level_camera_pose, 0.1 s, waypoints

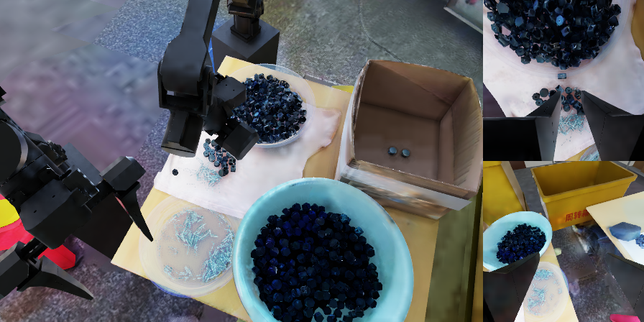R -150 423 86, 58 63 -52, -68 1 -74, 86. L -36 638 391, 27 95 13, 71 -11 -70, 24. Camera 716, 0 89 46, 100 0 0
R462606271558563448432501426086 L491659348527595513571489430024

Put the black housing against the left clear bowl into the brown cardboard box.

L490667349531592522576490435025
